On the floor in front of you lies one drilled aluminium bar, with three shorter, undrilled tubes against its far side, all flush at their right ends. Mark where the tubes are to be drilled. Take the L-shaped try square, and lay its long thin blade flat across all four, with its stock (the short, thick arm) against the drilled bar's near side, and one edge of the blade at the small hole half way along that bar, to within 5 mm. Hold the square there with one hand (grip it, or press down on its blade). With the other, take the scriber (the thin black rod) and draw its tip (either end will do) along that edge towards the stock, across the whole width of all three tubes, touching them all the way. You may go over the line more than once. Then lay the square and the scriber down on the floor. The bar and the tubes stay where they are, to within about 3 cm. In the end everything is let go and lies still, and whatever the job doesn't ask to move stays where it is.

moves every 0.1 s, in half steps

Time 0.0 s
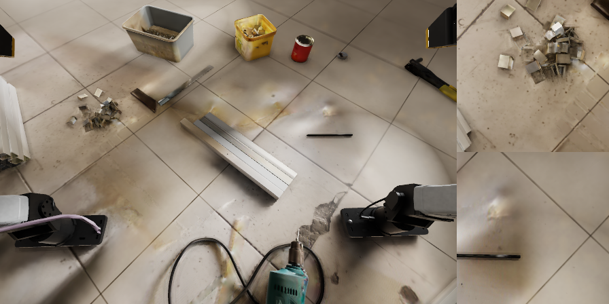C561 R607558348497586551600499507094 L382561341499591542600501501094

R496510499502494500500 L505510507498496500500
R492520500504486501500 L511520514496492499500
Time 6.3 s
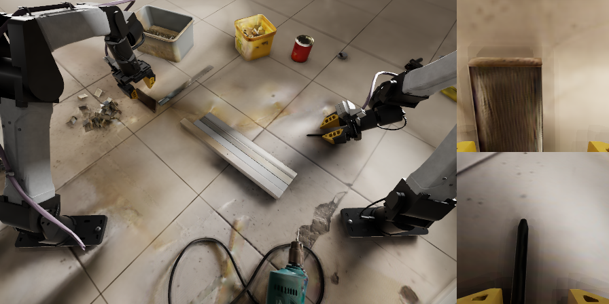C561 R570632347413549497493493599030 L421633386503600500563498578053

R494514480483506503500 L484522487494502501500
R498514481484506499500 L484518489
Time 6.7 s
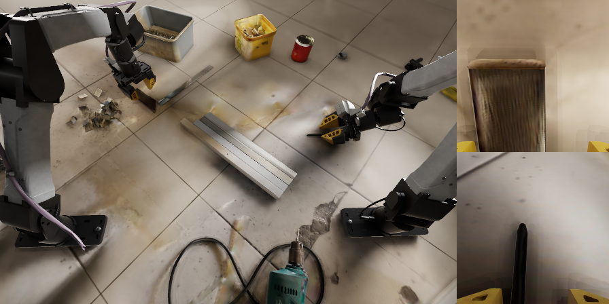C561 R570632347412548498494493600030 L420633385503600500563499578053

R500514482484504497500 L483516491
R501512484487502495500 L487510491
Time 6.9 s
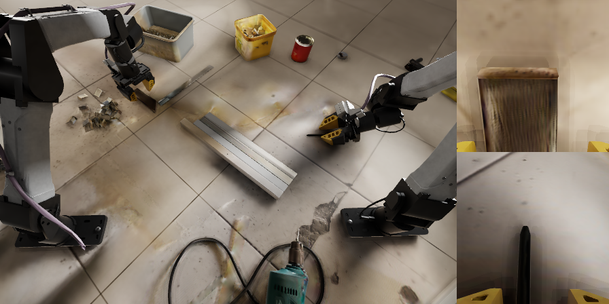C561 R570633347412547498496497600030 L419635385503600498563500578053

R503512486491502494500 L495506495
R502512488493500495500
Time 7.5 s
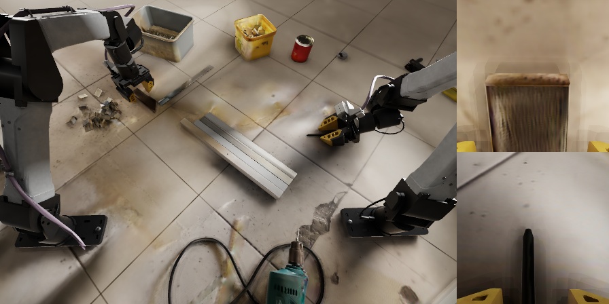C561 R569633346411546498497498600020 L418635384503600497564500577043

R503510493497498493470 L500498500500498500460
R505508493497498493491 L500498500500500500467
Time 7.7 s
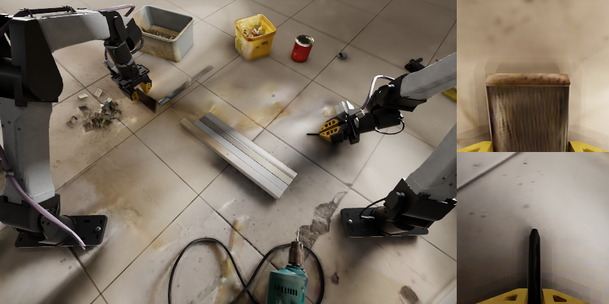C561 R569633346411545498497498600006 L418635384503600497564500577034

R505508493497496493495 L500498500500500500467
R505508493497496493495 L500498500500498500467
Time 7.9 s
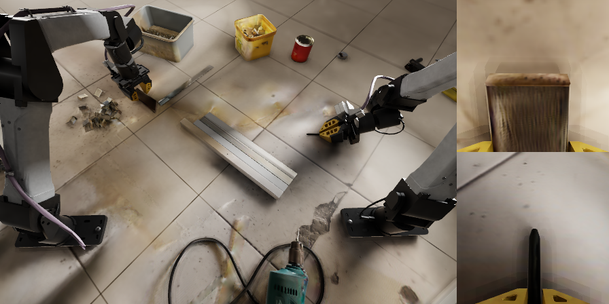C561 R569633346411545498498499600006 L418635384503600497564500577034

R505508495497496493495
R505498495498498491495 L500486500
R503490494498498491495 L502472500
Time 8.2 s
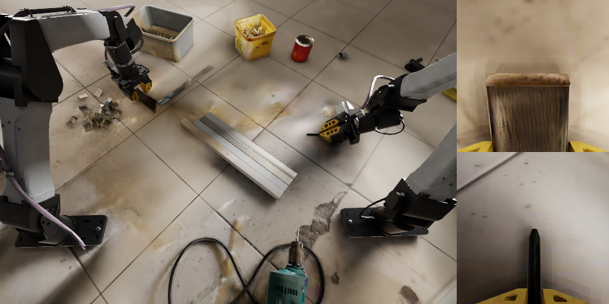C561 R569633346411546498497500600006 L419635384503600497564501577034

R499472494500502490495 L506448499
R493454493502504490495 L508424500
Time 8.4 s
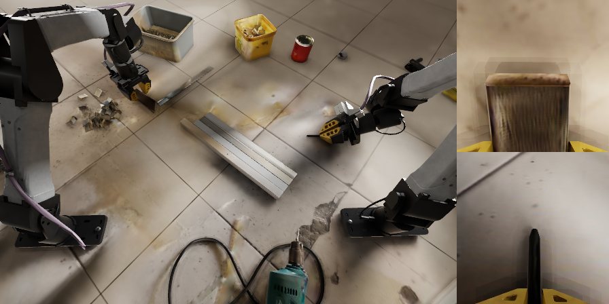C561 R569632344413549496497502600006 L418634382503600493563504577034

R484440497504510491495 L522418494508500500490
R476432506507516495495 L534414490515500499490
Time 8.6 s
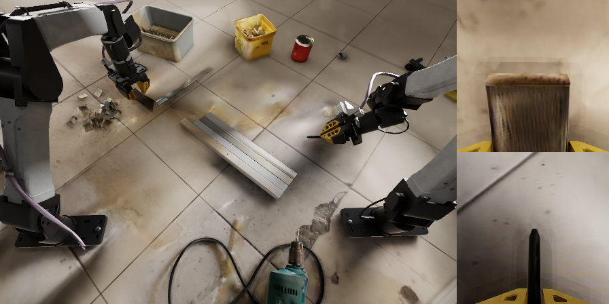C561 R568631342415552496497502600006 L418632381502600492563505577034

R465436501505524495495 L547414477515500499490
R456442496501530496495 L558410464515500499490
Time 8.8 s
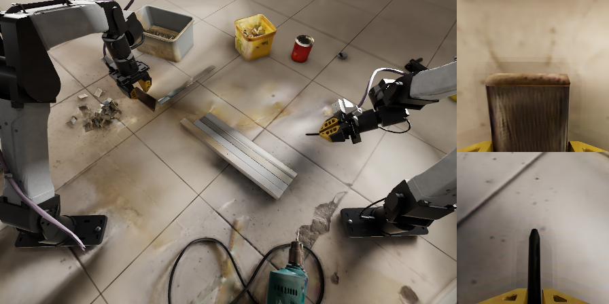C561 R565627342418557504502496600006 L422628379502600493564504576034

R449446488493536497495 L560426455513498498490
R450450486486538497495 L557446448511496498490
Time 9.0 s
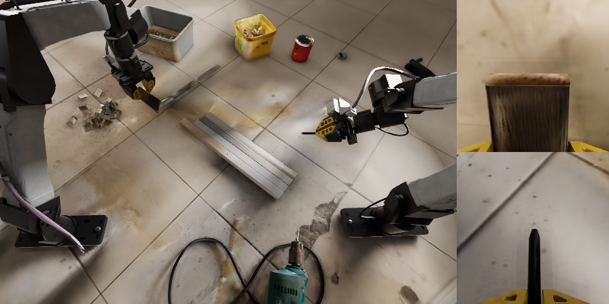C561 R562625342420559509507494600006 L426625375502600494565503576034

R450454484484540497495 L556458444509496498490
R452458487484542497495 L557460448511496498490
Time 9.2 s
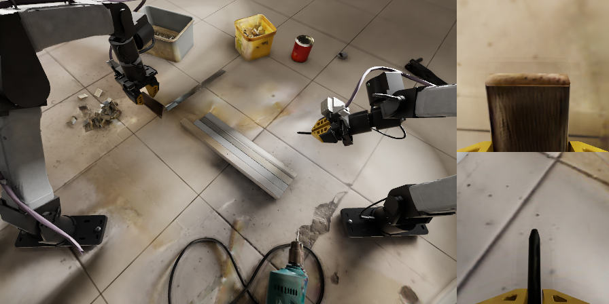C561 R557622340424562516516495599006 L431625369501600492565505575034

R454460485484542497495 L559458448511496496490
R456460487485542495495 L561456451513494496490
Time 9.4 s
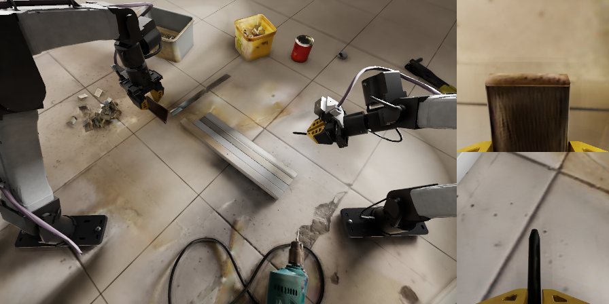C561 R553620338427565520524497597006 L435625364501600492566505575034

R457462490487542493495 L561458451513494496490
R457462492489544494495 L561460451511494496490
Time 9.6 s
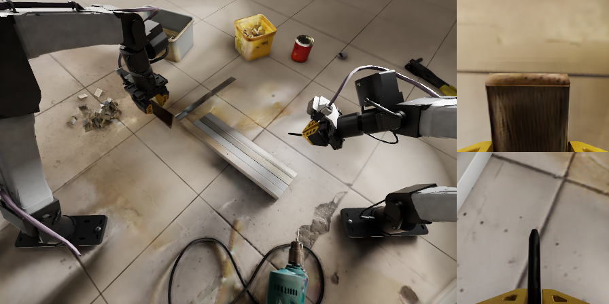C561 R549618336432569524531498595006 L440624359501600493566505575034

R460462494491544494495 L559462450511494496490
R460462494493544495495 L557462450511494494490
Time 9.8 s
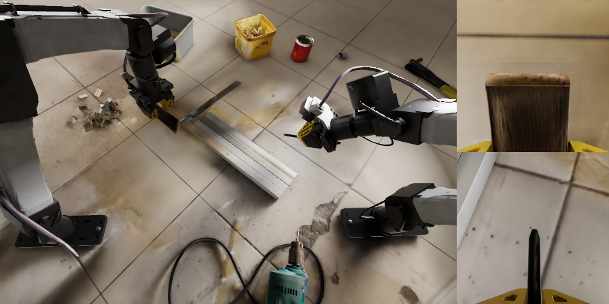C561 R545618334437573527539500592006 L444624354500600493566505575034

R460458498495544495495 L559462448511494494490
R456450504497544495495 L559462448511494494490
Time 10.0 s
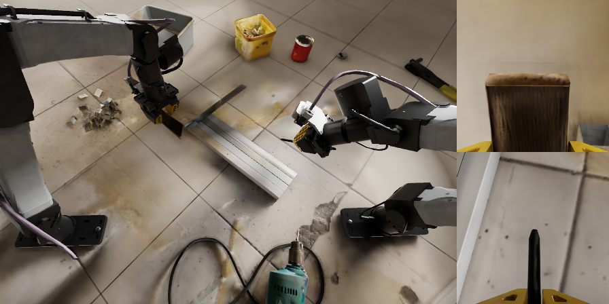C561 R543619331442576528544501590006 L448624351500600493566505575034

R451440511500546498495 L561464449511494494490
R447442512502546500495 L559466448511494494490
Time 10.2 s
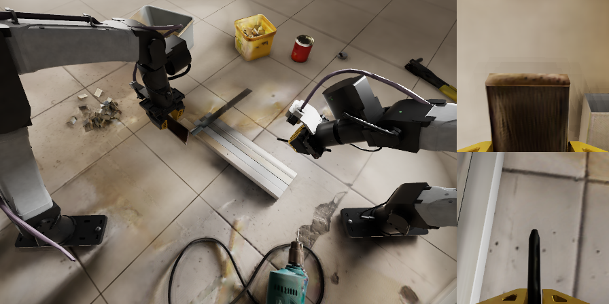C561 R538617329449579533554499584006 L453624345500600494567504574034

R447454508498546500495 L559468448509492494490
R447460508496546497495 L557470448509492494490
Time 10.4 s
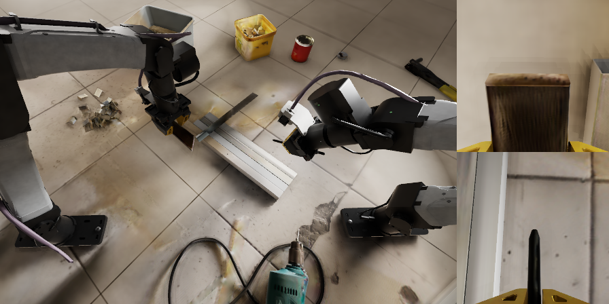C561 R535617328456583535561498579006 L458624340500600494567504574034

R444460507496546499495 L557470448509492494490
R438458506497546504495 L557470446509494494490
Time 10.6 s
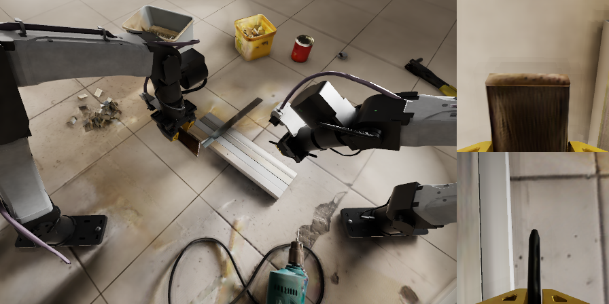C561 R531617327464586537568497573006 L462625335499600494567505574034

R436458502497546506495 L551470457510494492490
R435460500497546506495 L541468467510494492490
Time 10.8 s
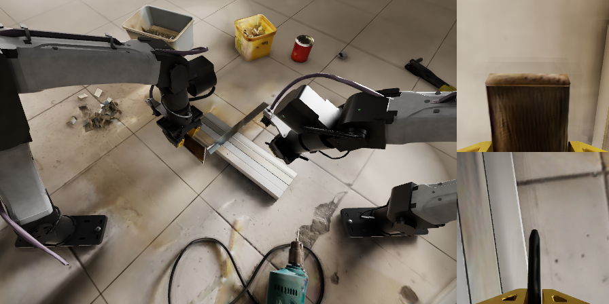C561 R529617326469587538573496568006 L465625332499600495567504574034

R433460499497544507495 L526472483510492492490
R435462500496542509495 L518476491510494492490
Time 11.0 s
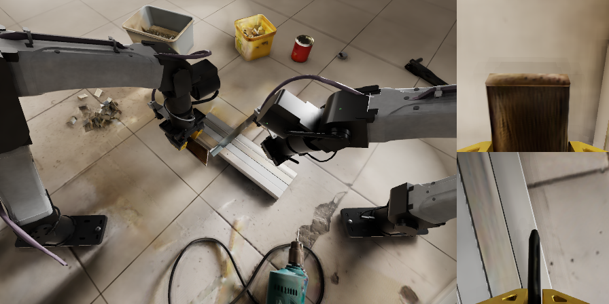C561 R524616324478589540580494559006 L467626330500600495566504575034

R448462504498534512495 L513476498507494493490
R453464503497528514495 L511474498507496493490
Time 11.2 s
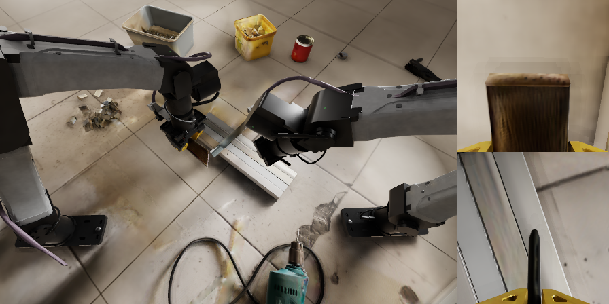C561 R522616324481590540584494554006 L467626330500600495566504575034

R457466502498524512495 L512474500507498493490
R455468499498520512495 L513476498507498493490
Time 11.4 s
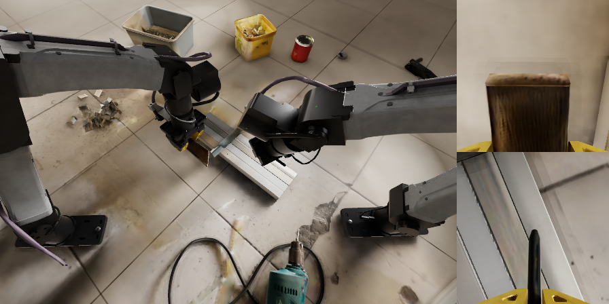C561 R520616323484590540588494548006 L468626330500600496565503576034

R458468498498518512495 L513478498507498493490
R463468501498514512495 L511480498507498493490
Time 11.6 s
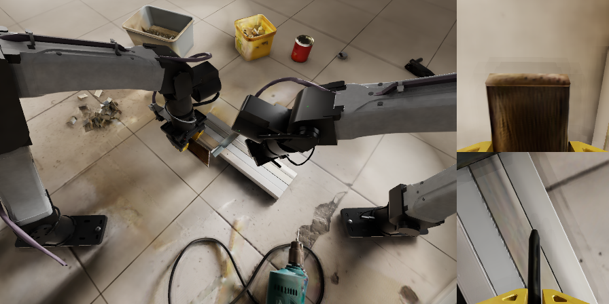C561 R518616322486591540590494544006 L468627330500600496565503576034

R463468501498514510495 L511482498507500493490
R463470501498512510495 L511482496507500495490
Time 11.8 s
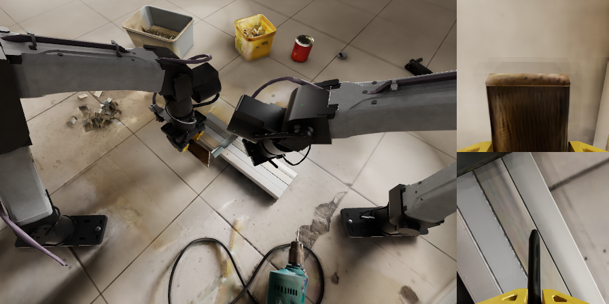C561 R517615322488591540591494542006 L468627330500600496565503576034

R462472499498512510495 L511482496507500495490
R467472500498510510495 L511482498507498495490
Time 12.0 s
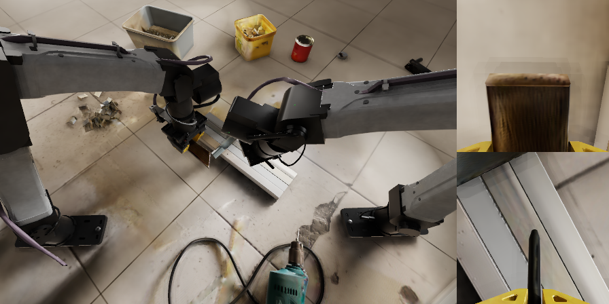C561 R516615321489591539592494539006 L468627329501600496565503576034

R473472503500506512495 L511480498507498495490
R479472504500504512495 L508478500507498495490
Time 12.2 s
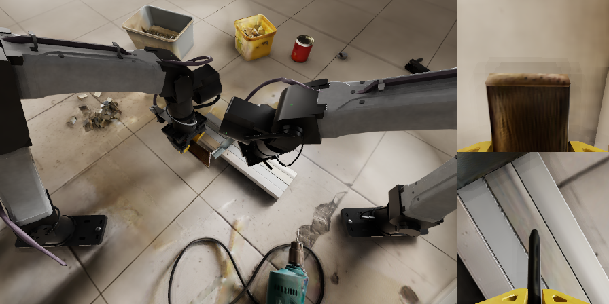C561 R515615321490591539593494537006 L468628329501600496565502576034

R479472504500502510495 L508478500507500495490
R479472504500500510495 L508478500507500495490
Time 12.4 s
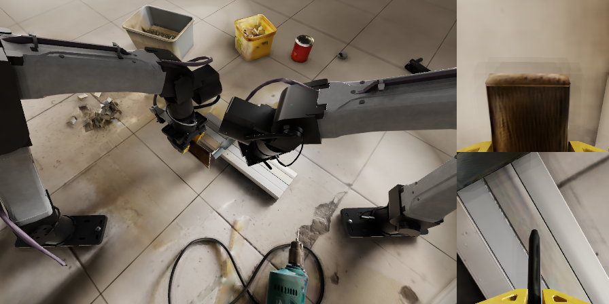C561 R515615321490591539593495537006 L468628329501600496565502576034

R479472504500500510495 L508478502507500495490
R485478503500500508495 L508478502505498495490
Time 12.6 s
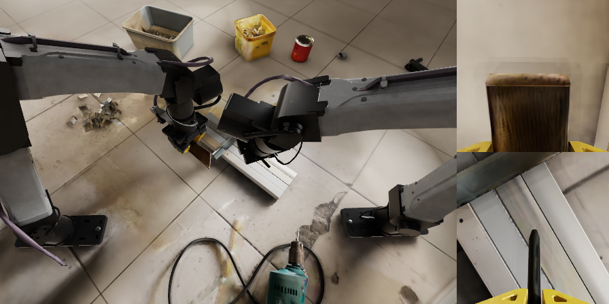C561 R514613322488591540593496536006 L469627329501600497565502576034

R490484500 L506480503505498495490
R496490499 L504486503
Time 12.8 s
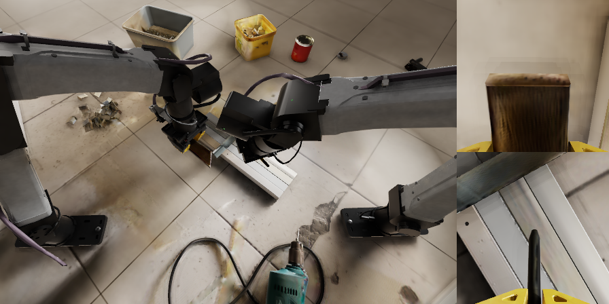C561 R513613322487591540593497536006 L469626329503600498565500576034

R496492499 L502492502
R498494498
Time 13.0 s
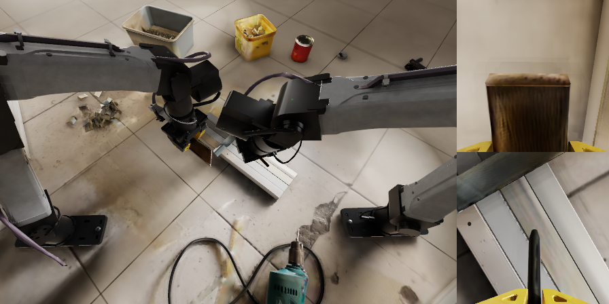C561 R513613322487591540593498536006 L470625329503600499565499576034

R500494500
R500496500
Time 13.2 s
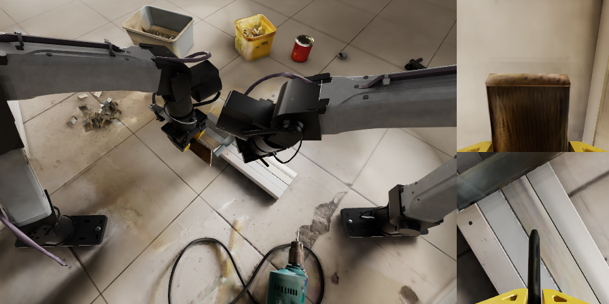C561 R513613322487591539593498536006 L470625329503600499565499576034

R500496500
R500496500
R500496500
R500496500
R500496502
R500496500
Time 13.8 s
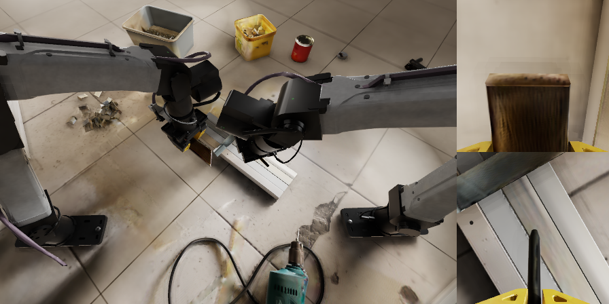C561 R513612322486591539593498537006 L470625329503600499565499576034

hold
hold
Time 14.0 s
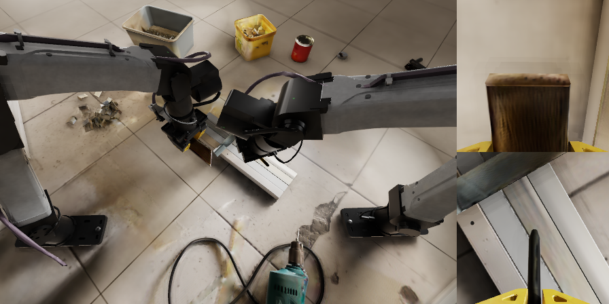C561 R513612322486591540593498536006 L470625329503600499565499576034

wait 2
R501502504 L502510500
R502506509 L504520503
R505512515 L506534503500502502490
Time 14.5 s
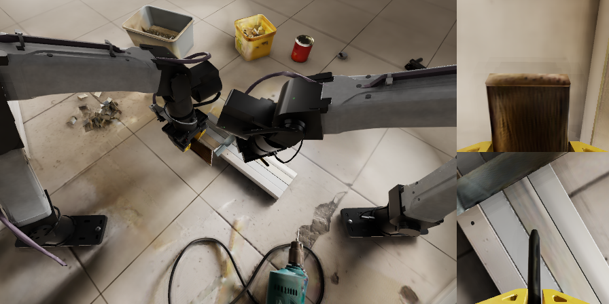C561 R512612322486591540593499536006 L470625330504600500565497576034

R504518519 L506546503
R512524525 L502548500497504506490
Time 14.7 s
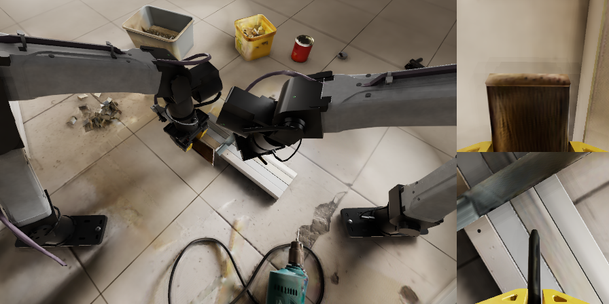C561 R511611323484590540593501536006 L471626331506600501565495576034

R518532524497498493495 L498550498495502507490
R522538523496496491495 L498542500495502507490
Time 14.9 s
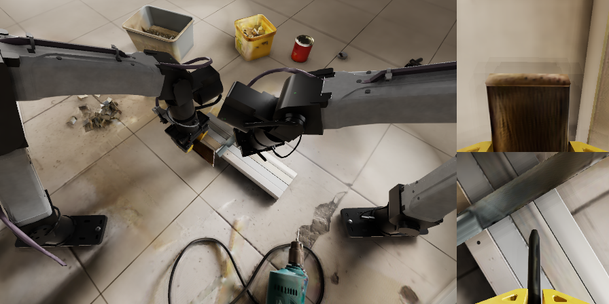C561 R511611325483590541594502535006 L471628331505600501565496576034

R522544521496496489495 L502534502495502505490
R522548521496496489495 L505530505497502506490
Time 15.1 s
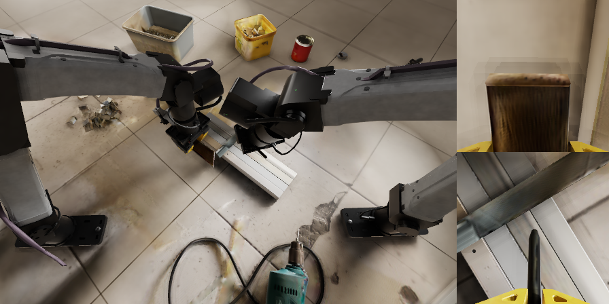C561 R512612328482589541594503535006 L471629331505600500565497576034

R523550517494496487495 L507526507497502506490
R524550513494496487495 L508522510
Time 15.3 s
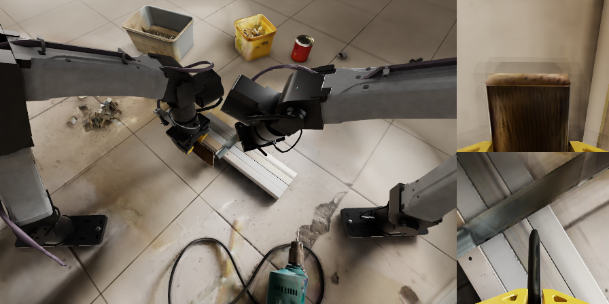C561 R512612329482589541594503535006 L471631330504600500565498576034

R522552510494496487495 L512516512
R522554510494496487495 L513514515
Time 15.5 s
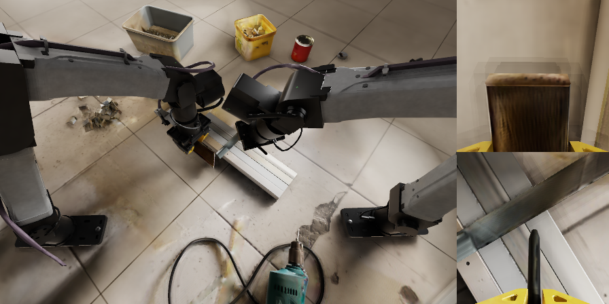C561 R512613330481589541594504535006 L472631331504600500565498576034

R522556510493496484495 L511514514
R521554508493496484495 L510514512
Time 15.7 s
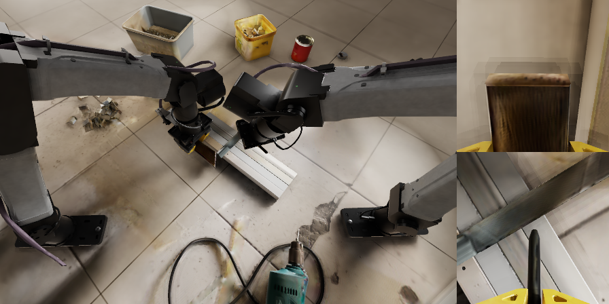C561 R513614331482589541594503535006 L472631331504600500565497576034

R521554506493496484495 L510512512
R519550508494496487495 L509512514
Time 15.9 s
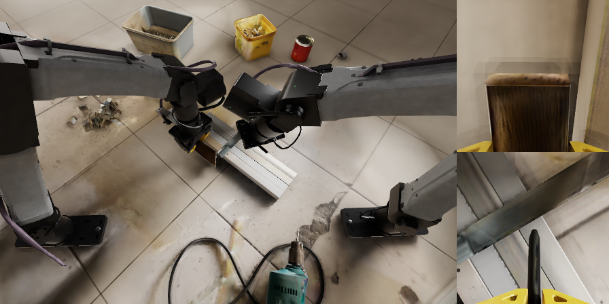C561 R513614331482590540594503535006 L472631332504600500565497576034

R519548506494496487495 L510512512
R520550502494496487495 L506514509
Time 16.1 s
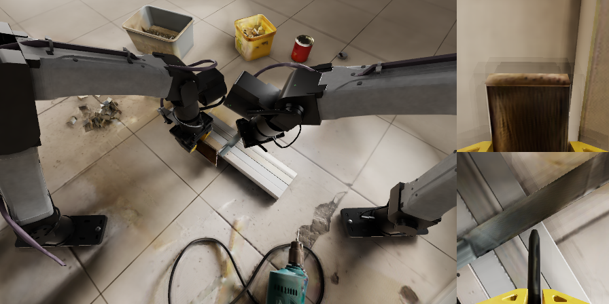C561 R513614332482590540594503535006 L473631332505600500565497576034

R520548500494496487495 L506514509
R521548498494496487495 L504514509
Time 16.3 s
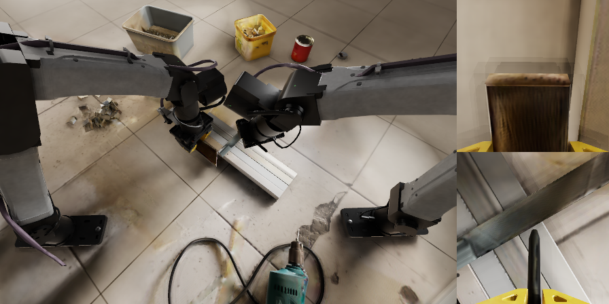C561 R513615332481590540593503536006 L473631332505600500565497576034

R521546498494498487495 L505514507
R521546498494498487495 L503512505
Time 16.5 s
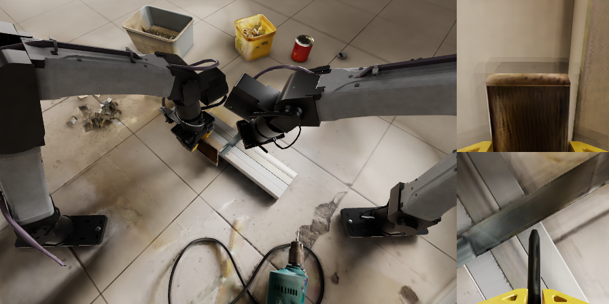C561 R514617332483590540593502536006 L474631333505600500565497576034

R516538499494498489495 L500512502
R508522500497498493495 L498512502
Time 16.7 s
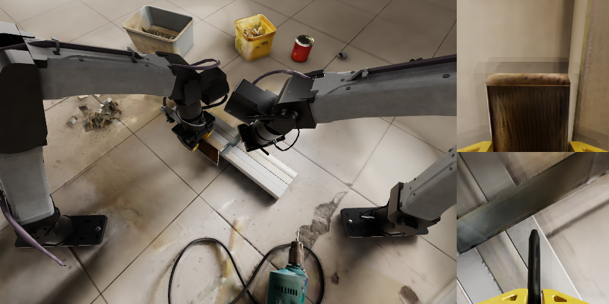C561 R515620332486591538593499536006 L474631333505600500566497575034

R502508500 L496512499
L494512499
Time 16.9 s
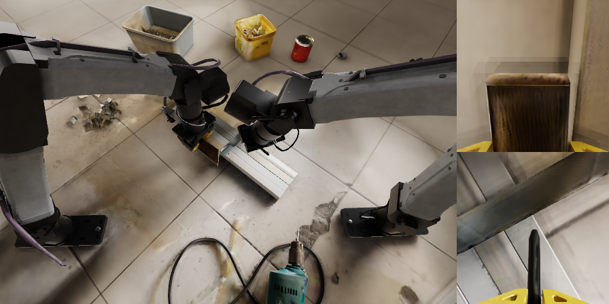C561 R515620332486591538593499537006 L475631333505600500566497575034

L494510497
L493510497
R501504504 L494508499
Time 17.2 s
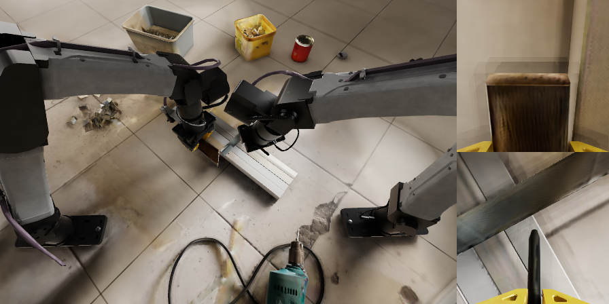C561 R515620332486591538593499537006 L475631333505600500566497575034

R502506511 L496508499
R502506511 L496508499
